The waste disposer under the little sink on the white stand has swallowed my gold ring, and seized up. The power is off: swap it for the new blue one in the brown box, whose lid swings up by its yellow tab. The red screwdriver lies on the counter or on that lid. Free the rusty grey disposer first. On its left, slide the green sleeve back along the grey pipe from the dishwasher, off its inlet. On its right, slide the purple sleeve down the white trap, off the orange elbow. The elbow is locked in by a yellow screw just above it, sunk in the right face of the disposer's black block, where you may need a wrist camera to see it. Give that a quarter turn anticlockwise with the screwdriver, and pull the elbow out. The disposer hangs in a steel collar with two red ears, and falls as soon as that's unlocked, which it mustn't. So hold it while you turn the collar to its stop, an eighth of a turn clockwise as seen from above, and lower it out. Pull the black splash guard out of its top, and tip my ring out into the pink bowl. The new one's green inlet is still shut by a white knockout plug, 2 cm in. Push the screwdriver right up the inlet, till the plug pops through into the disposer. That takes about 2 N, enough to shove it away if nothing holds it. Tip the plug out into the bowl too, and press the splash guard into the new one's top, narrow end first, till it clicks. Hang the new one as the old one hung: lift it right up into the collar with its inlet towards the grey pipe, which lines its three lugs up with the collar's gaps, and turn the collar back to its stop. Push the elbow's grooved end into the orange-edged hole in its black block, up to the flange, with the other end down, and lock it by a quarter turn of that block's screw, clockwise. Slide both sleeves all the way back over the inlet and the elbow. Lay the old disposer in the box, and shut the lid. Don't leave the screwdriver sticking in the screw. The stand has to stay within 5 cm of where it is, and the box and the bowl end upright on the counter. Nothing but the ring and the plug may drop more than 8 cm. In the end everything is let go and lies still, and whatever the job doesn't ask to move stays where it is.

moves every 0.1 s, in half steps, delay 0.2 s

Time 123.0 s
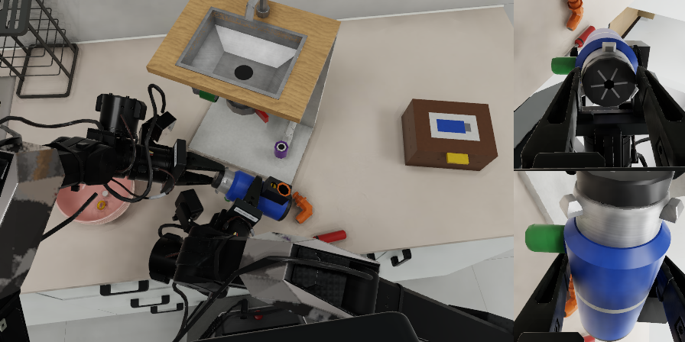C566 R499663316529531590544412516056 L484656319590544504543411513038

R498496500 L504500499500500500522
R498496498 L502500498500500500522
L502500498500502500514
R507504505
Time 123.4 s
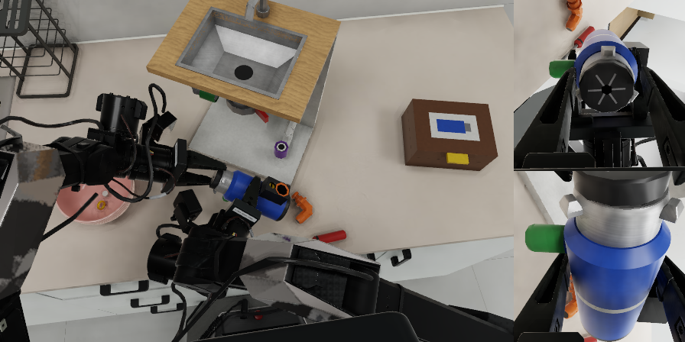C566 R498662316527531591546412516056 L485656319590544504543411513057

R507504505
R505504505
R504504503
R502504500
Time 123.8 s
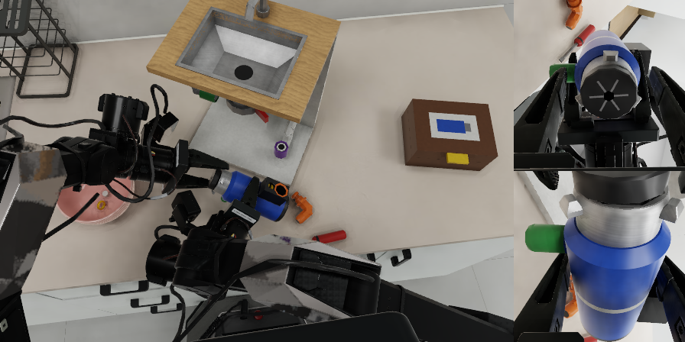C566 R498662316528531591545412516056 L485656318590544504543411513058

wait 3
R494504511506504513490 L481494505
R489508521512510528490 L464488511
R479512533521514548490 L446480535503494496500
R472516540528516559490 L438476551505490495500
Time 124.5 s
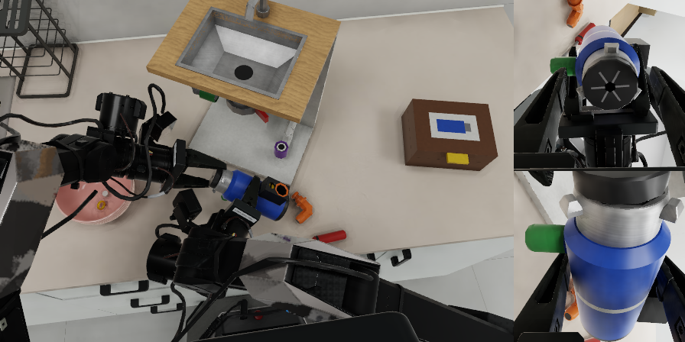C566 R498663318528530591553416511056 L481655319590544503544411513058

R474514541527516563490 L456484578512482488500
R478514541527516561490 L479492598517478480500
R482508540529518561490 L491494592519482479500
R482510540529516561490 L490492581519484479500
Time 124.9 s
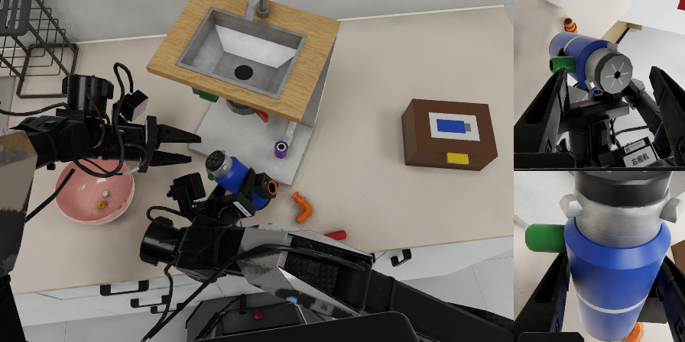C566 R493666326527523593584447489056 L473651334592535516534406510058

R486508542528516559490 L486482567522486477500
R492506543528516559490 L484478554522490477500
R500502544519510537490 L485484536515494482500
R508500542508504517490 L489488523512498488500
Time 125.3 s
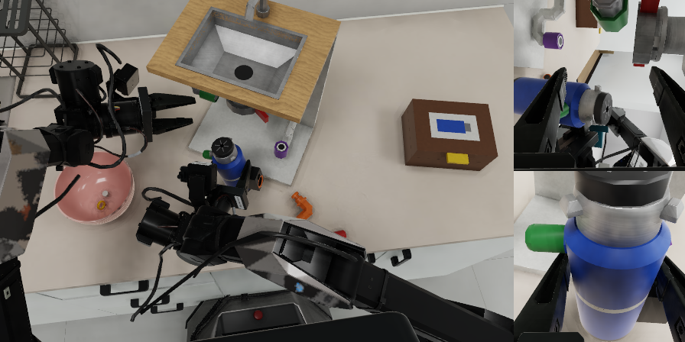C566 R490667334530516594595490471056 L471646348594515529516401499058

R516494541503502508490 L495494509507500493500
R516488543501500506490
R519486547501500506490
R521490550501500506490
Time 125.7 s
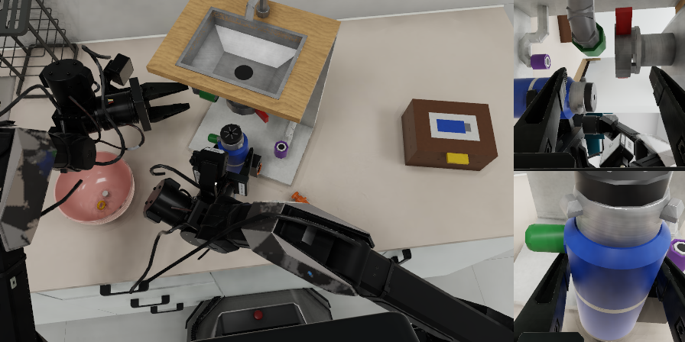C566 R492668342531515594595496470056 L469645351595508530511401494058

R521492552501500506490
R521494552
R511494532
R502494510
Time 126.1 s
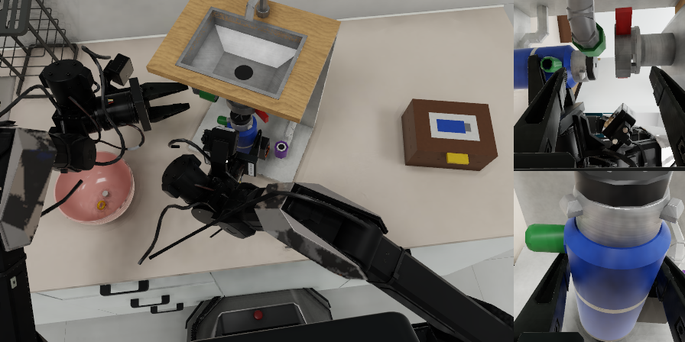C566 R496668352531515594595496470056 L469645351595508530511401494058

R494496499
R492496499
R492494499
R492496499
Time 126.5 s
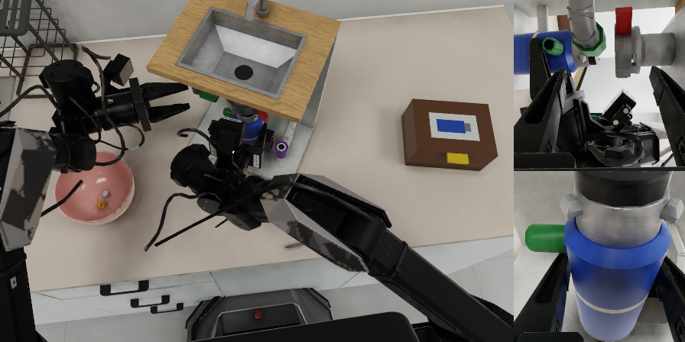C566 R498668353532515594595497468056 L469645351595508530511401494058

R494496499
R496496499
R498496500
hold
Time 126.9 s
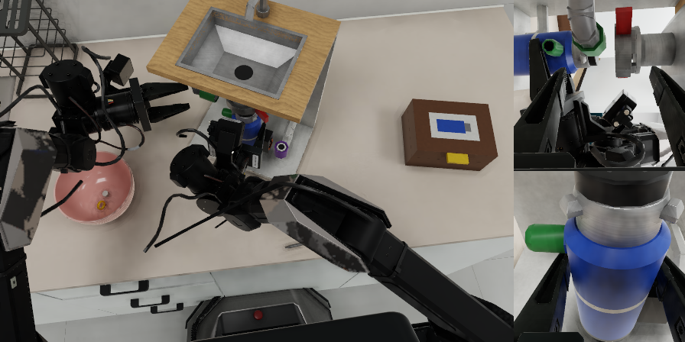C566 R497668353531515594595498469056 L469645351595508530511401494058

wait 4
R496486499
R492474497504500501490
R492468497
R496472497503500505490
R500484500
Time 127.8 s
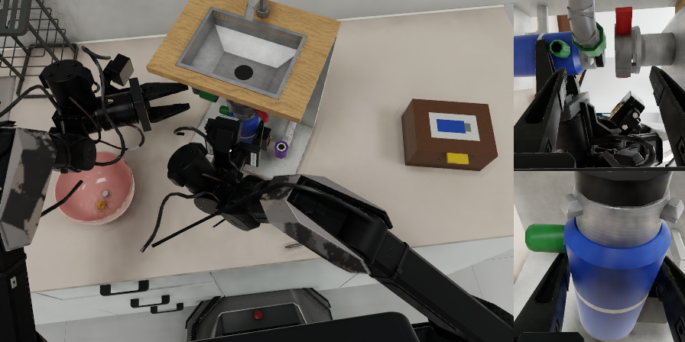C566 R496664353530514594595499470056 L469645351595508530511401494058

R502494500
hold
hold
hold
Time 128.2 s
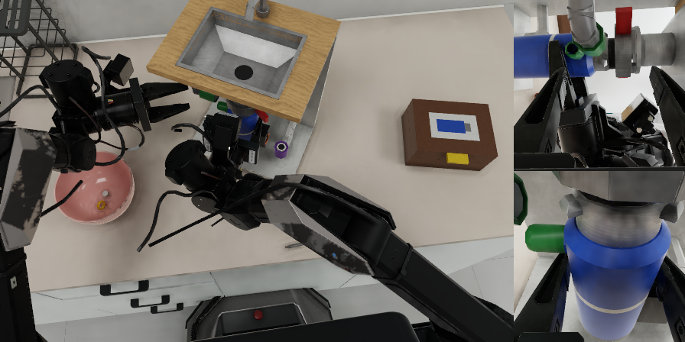C566 R496661353530514595595500470056 L469645351595508530511401494058

R506502503
R512500504
R510500501
R506498503
R502498502
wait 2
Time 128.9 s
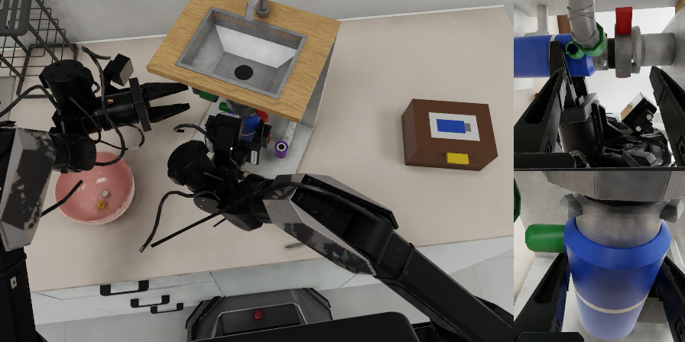C566 R497661353530514595595500470056 L469645351595508530511401494058

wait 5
R502494502
R502488502
R502488502
R502488502
R500488500500500502490
R500488500
R500486500
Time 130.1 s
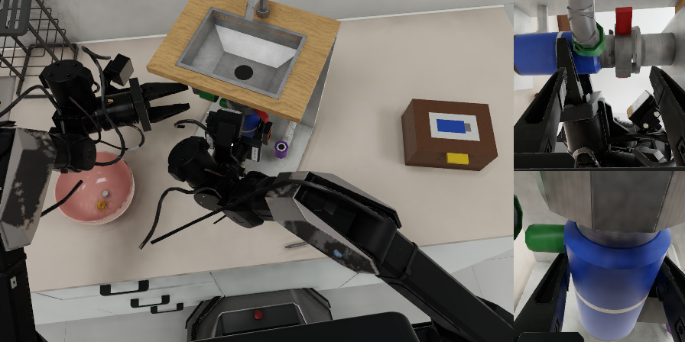C566 R497659353530514594595500470056 L469645351595508530511401494058

R500484500
R500486500
R500486500
R502486500
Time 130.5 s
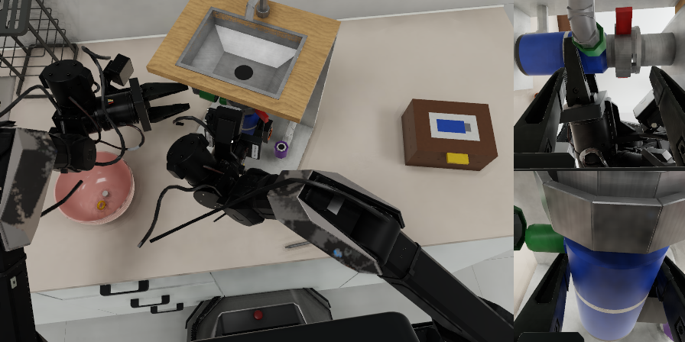C566 R497656353529514595595501470056 L469645351595508530511401494058

R502488500
R500482500
R502478500501502504490
R502480500
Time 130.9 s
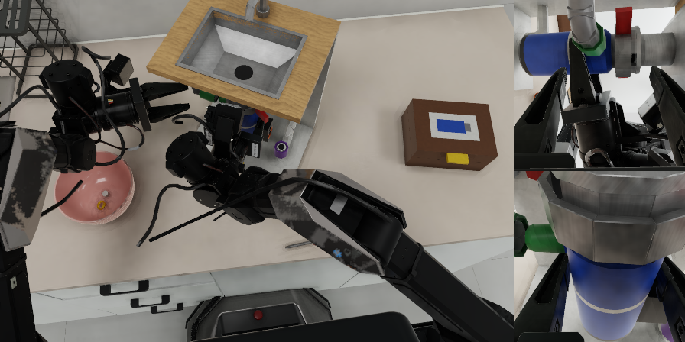C566 R497656353529515594596500470056 L469645351595508530511401494058

R502480502
R502480502503502505490
R500480502505502505490
R500480502505502505490
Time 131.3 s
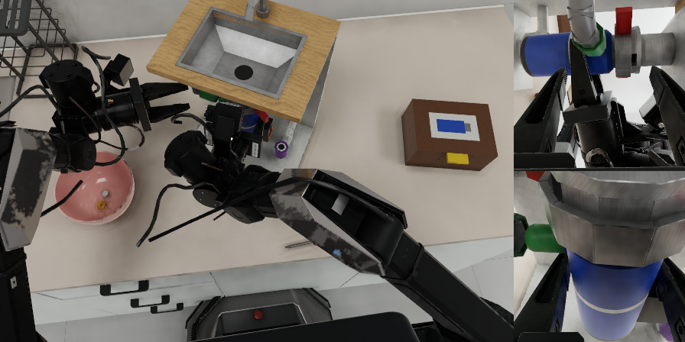C566 R497656353529516594596499471056 L469645351595508530511401494058

R502480502505502505490
R500500500500500500490
hold
hold
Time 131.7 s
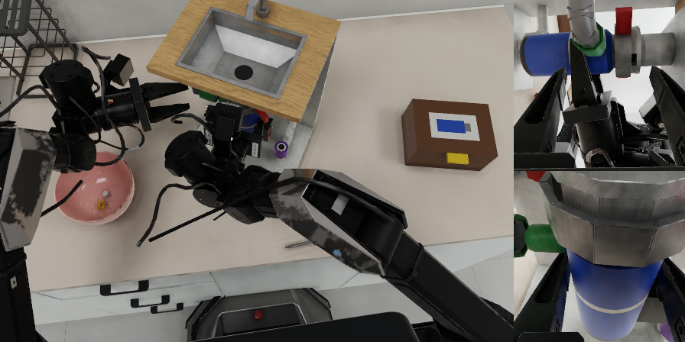C566 R497656353529515594596500471056 L469645351595508530511401494058

hold
R500498500 L491484519513496508460
R500496500 L482466540524492516460
L488450557541494526460
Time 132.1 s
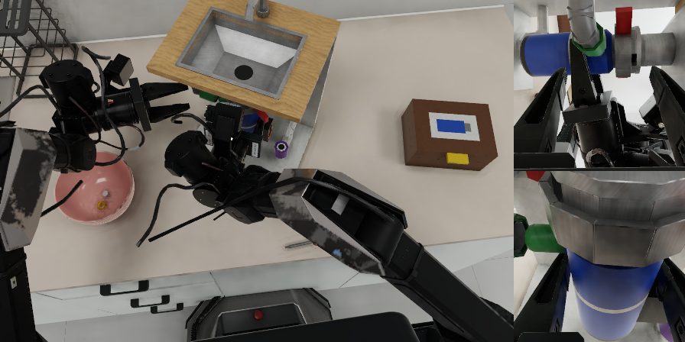C566 R497656353529516594596499471056 L469645352595509530513401492044

L497442560553498536476
L540470546555506536492
L580500532556516534500
L598530519536518528500
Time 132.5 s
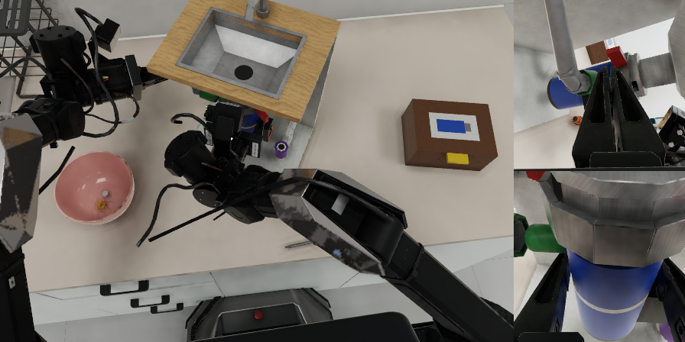C566 R497656353529516594596499471056 L468635363591518538535416457000

L590534517520512517500
L574522519511506508500
L562516519
L537510511
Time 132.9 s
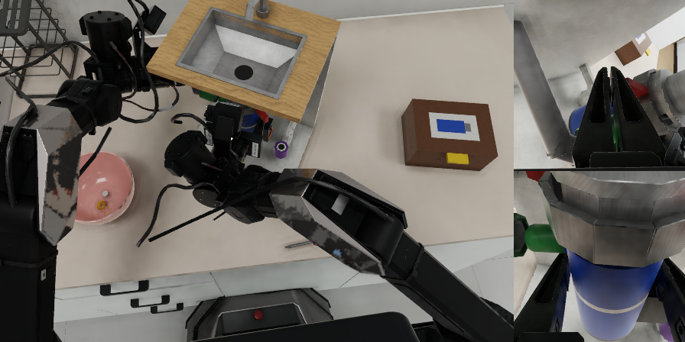C566 R497656353529516594596499471056 L485641367591524534541432440000

L516506504
L504502501
hold
hold
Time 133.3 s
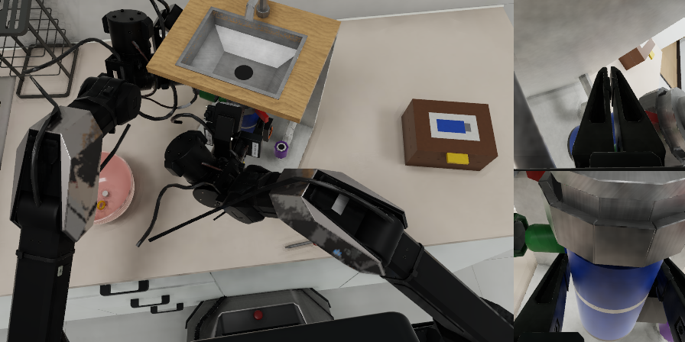C566 R497656353529516594596499471056 L490642368591524534541432439000

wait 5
L503500492
L504500486
L505498482500504500500
L498500484
L494500483498506500500
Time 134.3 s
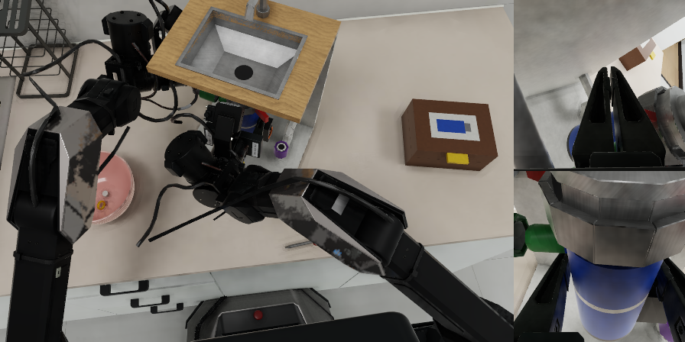C566 R497656353529516594596499471056 L489642367590524535542432439000

L496500483498508500500
L497500481498508498500
L495498479500508498500
L497498479500510500500
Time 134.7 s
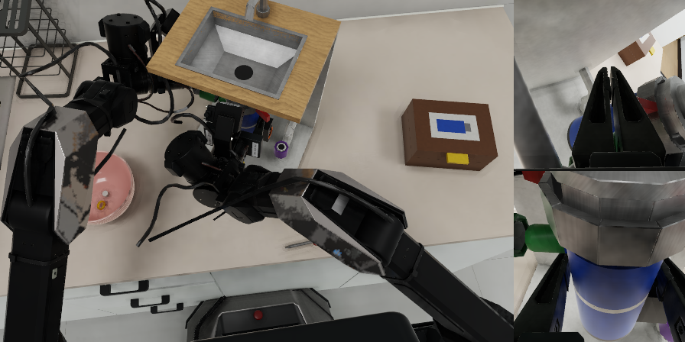C566 R497656353529516594596499471056 L488643366591525533540432439000

L499498480498510500500
L499496480498510498500
L501498480498508498500
L501498478498508500500
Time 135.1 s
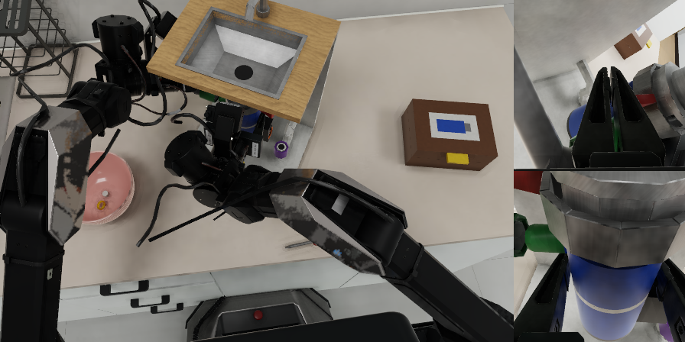C566 R497656353529516594596499471056 L486643364592524530538432437000

L501498478500510500500
L503498478498510498500
L505498479498510498500
L504496476500510500500
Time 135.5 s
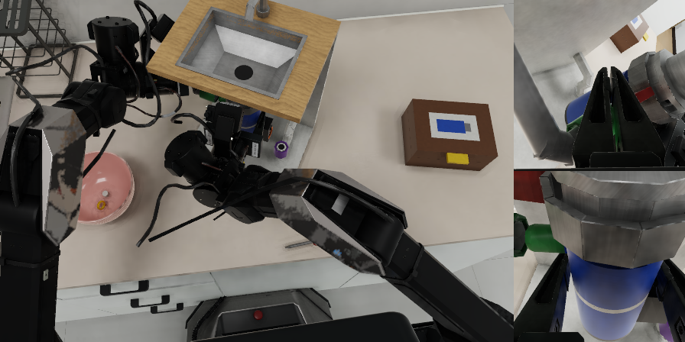C566 R497656353529516594596499471056 L485643361593525526536432436000

L501494480500508500500
L503494480500508498500
L501494482502508498500
L500494484502506498500
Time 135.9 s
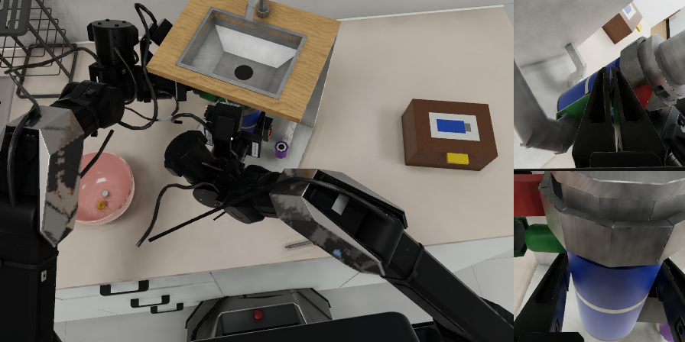C566 R497656353529516594596499471056 L485643358594525522533431435000

L499492482500506500500
L501492478500508500500
L504492476498508498500
L507492481496508497500
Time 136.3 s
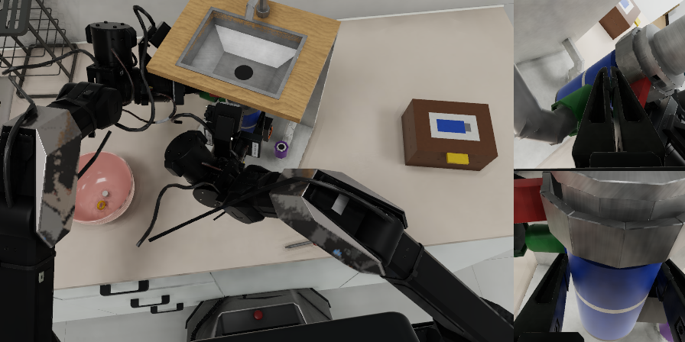C566 R497656353529516594596499471056 L483644356595525520532433433000

L509494483496508497500
L500500500500500500500
hold
hold
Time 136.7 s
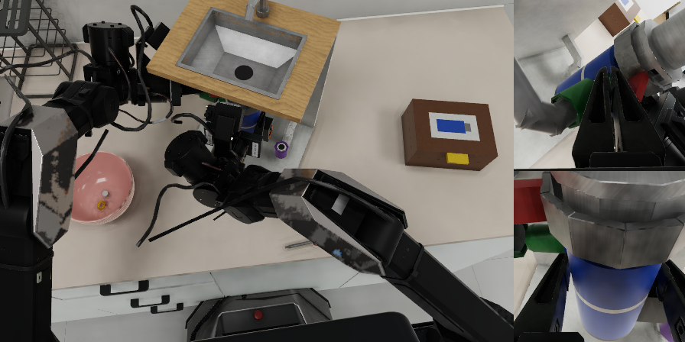C566 R497656353529516594596499471056 L483643356595526520532433433000

L500496498
L480486501498500498500
L459478504
L429474514487488490500
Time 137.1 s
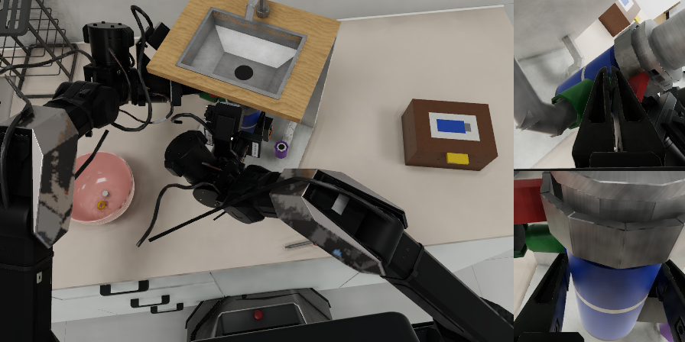C566 R497656353529516594596499471056 L483643356595526519532432434000

L409474525478474485500
L415486526471468480540
L434492525467466477540
L462512509465472475530
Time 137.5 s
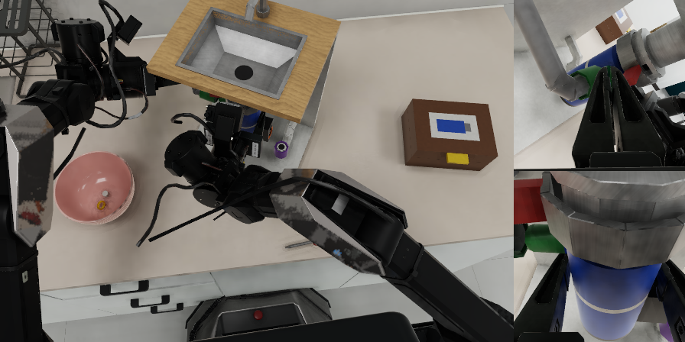C566 R497656353529516594596499471056 L469639359594519528531419451012

L478526497464476470510
L497542479460480468500
L511548467458486468500
L514542462467492475500
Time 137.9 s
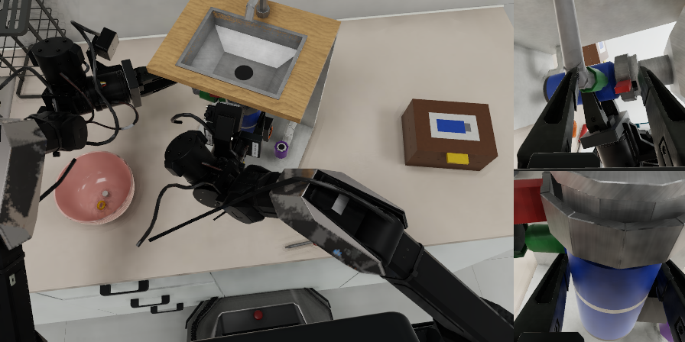C566 R497656353529516594596499471056 L465642359591509541517403482041

L511532465475494480500
L501514482488496488500
L497506495
L495500503
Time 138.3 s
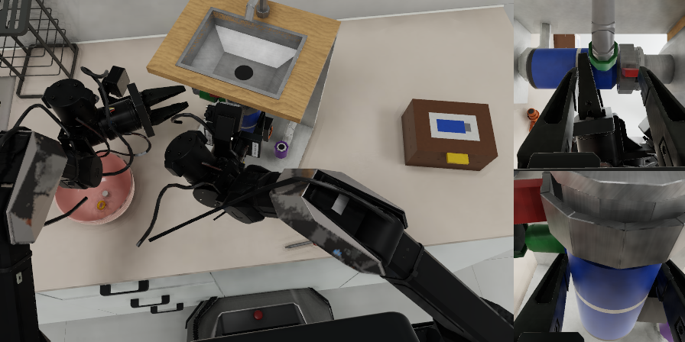C566 R497656353529516594596499471056 L468648353590503543502400502041

L495500503
L495500503
L493500503
L496500501
L496500501
L496498501
